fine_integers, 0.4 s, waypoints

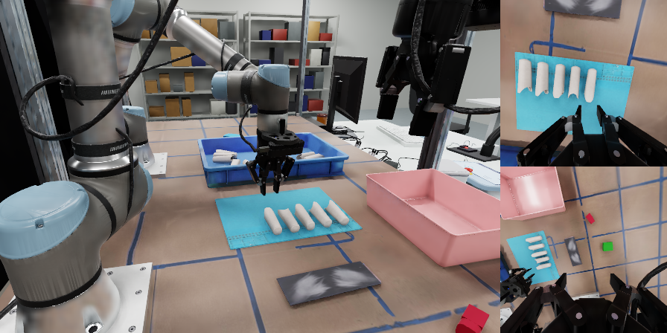R 496 -461 350, -7 1 -100, -21 -98 0, 87. L 423 -109 91, 0 0 -100, -99 -15 0, 34. Camera 213 -791 448, 20 90 -37, 98 -22 1
49560,-46121,35000,-31154,3248,1125,8715,42274,-10919,9057,23858,-20421,-54,3411

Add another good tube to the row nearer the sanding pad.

49569,-46103,35008,-31156,3244,1124,8720,42435,-7893,12921,25252,-18668,-72,4596
